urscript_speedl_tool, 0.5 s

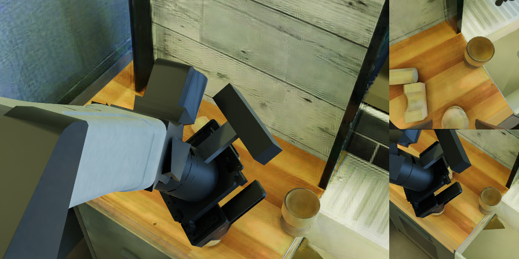R 15 583 320, 51 82 26, 44 1 -90, 63. Camera 633, 0 79 62, 100 0 0

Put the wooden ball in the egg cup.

speedl(in_tool([-0.006, 0.000, 0.007, 0.00, 0.00, 0.00]), a=5)
rq_move(36)
